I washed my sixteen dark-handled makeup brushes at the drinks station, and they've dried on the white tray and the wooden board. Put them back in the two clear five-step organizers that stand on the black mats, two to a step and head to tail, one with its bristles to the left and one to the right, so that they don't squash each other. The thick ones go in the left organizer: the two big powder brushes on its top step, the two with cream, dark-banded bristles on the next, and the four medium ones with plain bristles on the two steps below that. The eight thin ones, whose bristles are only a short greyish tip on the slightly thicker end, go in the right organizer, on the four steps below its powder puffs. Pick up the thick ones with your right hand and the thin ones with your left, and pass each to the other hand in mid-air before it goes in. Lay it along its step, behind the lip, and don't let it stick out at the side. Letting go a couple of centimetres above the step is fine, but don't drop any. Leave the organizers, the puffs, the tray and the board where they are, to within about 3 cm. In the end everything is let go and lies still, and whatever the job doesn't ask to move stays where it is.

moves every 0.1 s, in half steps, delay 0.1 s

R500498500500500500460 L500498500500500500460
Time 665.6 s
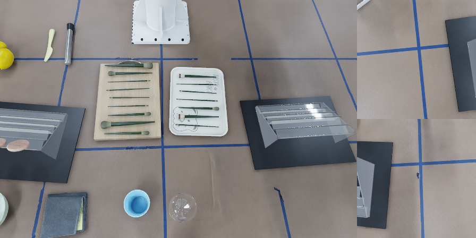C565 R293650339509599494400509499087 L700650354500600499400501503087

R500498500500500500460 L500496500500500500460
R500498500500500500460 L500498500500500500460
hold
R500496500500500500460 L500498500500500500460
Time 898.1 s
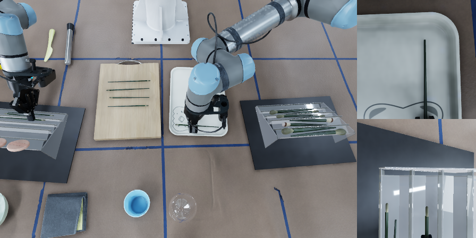C565 R384689332497581442496442419004 L525700335500600500498500400014

R500500500500500500505 L500500498500500500486
R500500500500500500505 L500500500500500500486
R500494502 L500500500500500500486
R500488504
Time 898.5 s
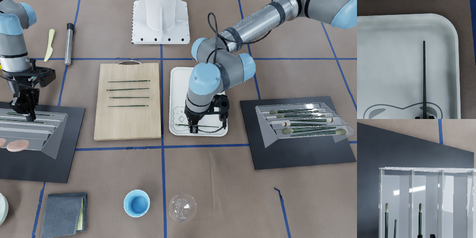C565 R384689332497581442496442419011 L525700335500600500498500400011

R500482504 L500500500500500500492
R498484504
R498478506 L500490500
R500474508 L500480500
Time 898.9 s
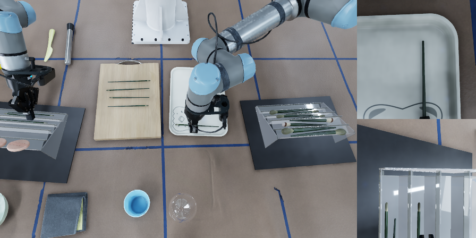C565 R384688332497581442496442419009 L525700335500600500498500400003

R500468510 L500470500
R499464512 L500462500
R500468510500500500523 L500466500
R500474508500500500523 L500472500
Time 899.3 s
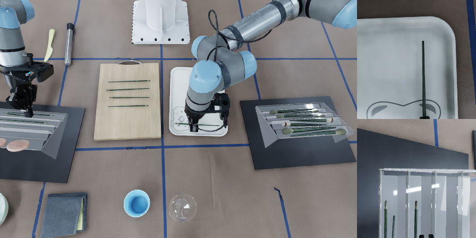C565 R384684333497581442496442419009 L525697335500600500498500400003

R500482506500500500523 L500482500
R500490504500502500523 L500490500
R500494502500502500514 L500494500
hold
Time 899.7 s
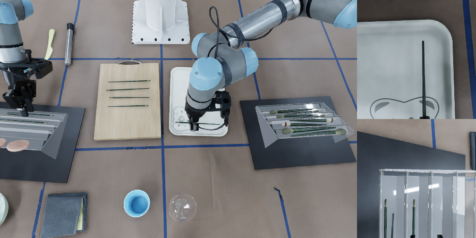C565 R384682334497581442496442419031 L525695335500600500498500400003

hold
hold
hold
hold
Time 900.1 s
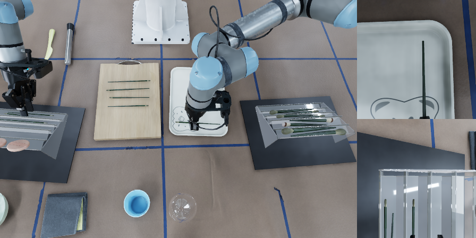C565 R384681334497581442495441419032 L525694335500600500498500400003

R504504500502500498500
R518508499506506492500
R540514496513516483500
R569518491521528471500
R599518489532540460500
R627512486541550450500
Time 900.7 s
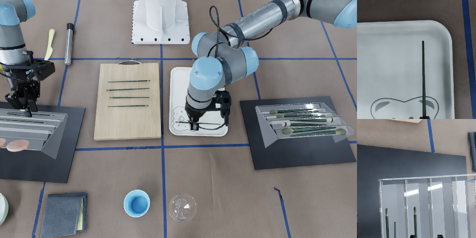C565 R389683334499584446487446417032 L525694335500600500498500400003

R653500486549560444500
R675482485557568441500
R691458483563574439500
R701430484569578439500
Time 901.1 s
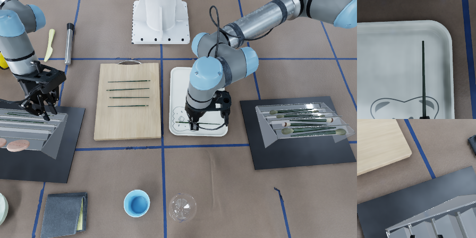C565 R406683332508592462457469415032 L525694335500600500498500400003

R705402486573580442500
R705378488575578448500
R697356490576574454500
R683344493574570460500
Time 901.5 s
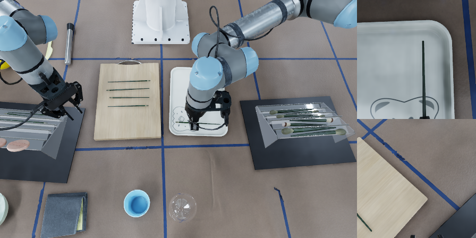C565 R430674331523596485428507431032 L525694335500600500498500400003

R664340496570562465500
R640346499561552473500
R612366500551542479500
R582396500537530486500
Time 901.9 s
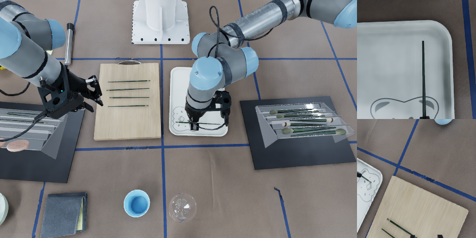C565 R450656331536593505416535459032 L525694335500600500498500400003

R552432499524518491500
R530460499514510495500
R516478499506506498500
R508488498
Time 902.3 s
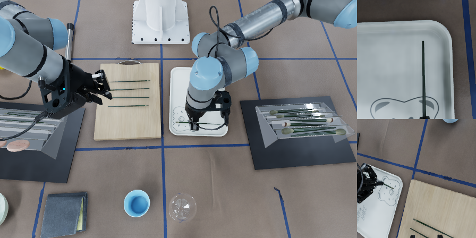C565 R458646331541590513414543472032 L525694335500600500498500400003

R504494498
R502496498
R502496498
hold
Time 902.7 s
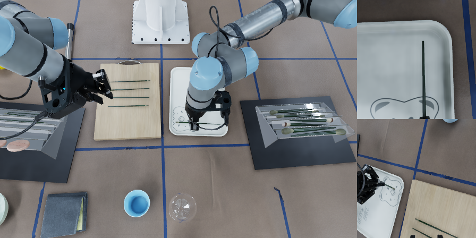C565 R458645331542590513414544473032 L525694335500600500498500400003

hold
L490496500498506502497
L460486498494518508497
L416470496487540517497
L364446495476564531497
